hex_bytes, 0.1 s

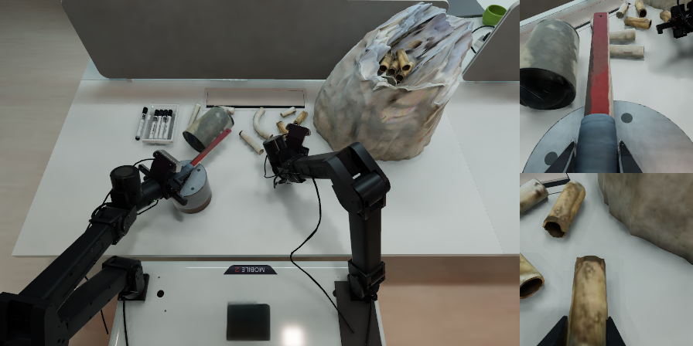R 137 852 603, 34 52 78, 92 -3 -38, 23. L -203 746 438, 55 41 73, 78 4 -62, 26. Camera 879, 1 86 51, 100 -1 0

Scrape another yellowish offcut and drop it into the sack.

82077B70A8937A773EFFF8008008007FD7F67F8FFF
